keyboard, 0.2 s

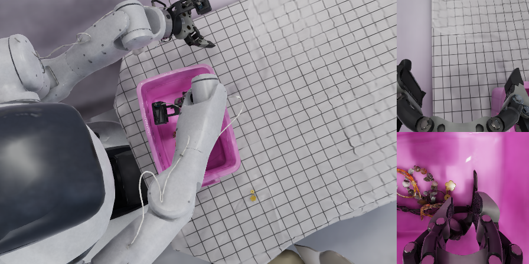R -33 1179 213, -30 95 0, -17 -5 98, 29. L 40 992 429, 76 59 27, 34 0 -94, 121. Camera 1237, 2 99 12, 100 -2 0

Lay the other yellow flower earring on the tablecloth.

R> a1 f1 s9 k1 q1 j1
